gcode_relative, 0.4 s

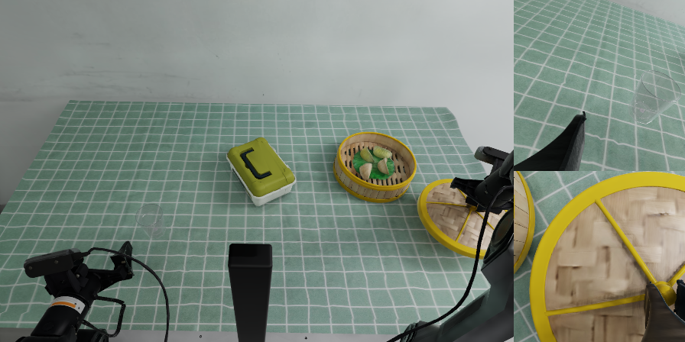R 316 -506 116, 31 -19 -93, -49 -87 2, 16. L 171 307 130, 92 3 -39, 12 -97 22, 100. Camera -128 -4 739, 65 1 -76, 1 -100 1

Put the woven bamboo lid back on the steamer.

T1 G91 G1 X60.8 Y55.1 Z37.0 A-0.9 B-0.3 C10.5 S0.0
